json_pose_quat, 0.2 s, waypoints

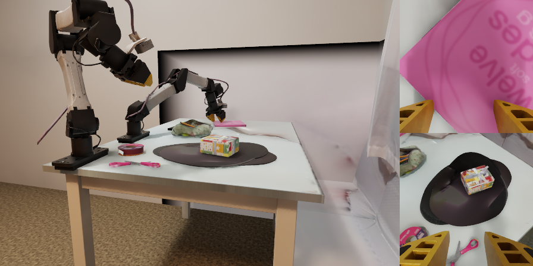R 229 -185 251, 53 61 -59, 75 -66 -1, 34. L 297 708 26, 21 35 -91, 86 -50 0, 59. Camera 551 -893 243, -22 96 -18, 98 22 0
{"right": {"position": [0.229, -0.185, 0.251], "rotation": [0.192, -0.813, -0.366, -0.410], "gripper": 0.034}, "left": {"position": [0.297, 0.708, 0.026], "rotation": [0.103, -0.847, -0.488, -0.181], "gripper": 0.059}}

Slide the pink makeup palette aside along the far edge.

{"left": {"position": [0.262, 0.716, 0.011], "rotation": [0.099, -0.833, -0.520, -0.160], "gripper": 0.060}}
